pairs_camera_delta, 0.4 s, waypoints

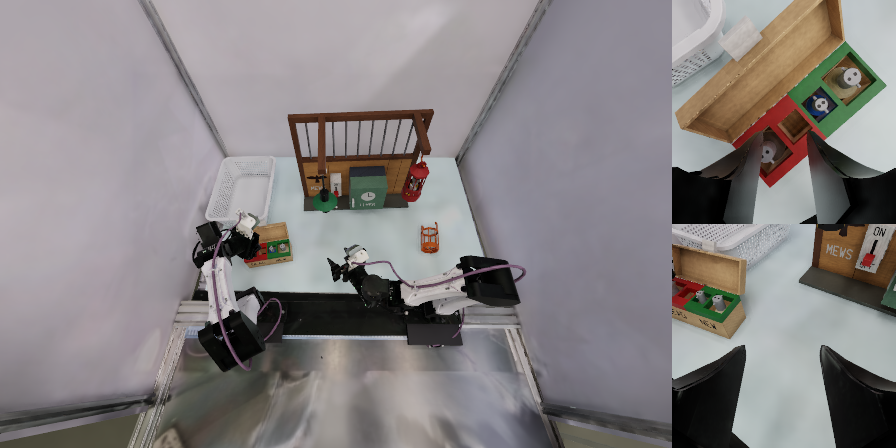R 8 102 831, -55 -71 45, 84 -47 28, 62. L -298 72 922, 37 -26 89, 85 47 -22, 39. Camera 961, -2 -50 -86

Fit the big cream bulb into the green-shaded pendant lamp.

R: position x=+0 y=+0 z=+0 rotation rx=+0.3 ry=+0.4 rz=-0.2 grip=+1 | L: position x=+90 y=-11 z=+4 rotation rx=-3.4 ry=-6.5 rz=-16.3 grip=+1
